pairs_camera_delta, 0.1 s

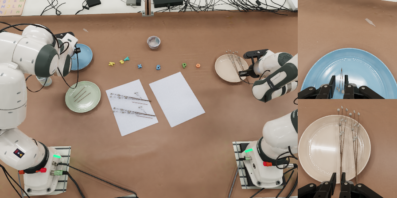R 527 -137 1260, -7 4 100, 99 -15 7, 14. L -468 -278 1371, -13 -13 98, 97 -22 10, 21. Camera 1154, -1 -44 -90

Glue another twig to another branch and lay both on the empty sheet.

R: position x=+1 y=-2 z=+13 grip=+1 | L: position x=+0 y=-5 z=+12 rotation rx=+0.1 ry=+0.1 rz=+0.0 grip=-1
